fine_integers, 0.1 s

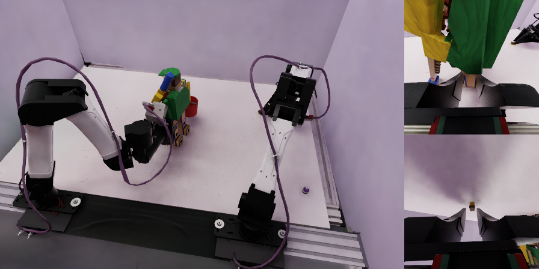R 523 -357 22, 15 27 -95, -88 48 0, 30. L 295 -8 102, 98 -19 -2, -19 -98 0, 32. Camera -346 -219 727, 70 11 -71, 15 -99 0
52270,-35671,2247,-14559,24616,2250,3008,29533,-754,10204,21389,-2057,21017,3182

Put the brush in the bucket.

52302,-35283,1552,-14525,24569,2537,2976,29303,-5,8476,22205,-2668,21027,1992
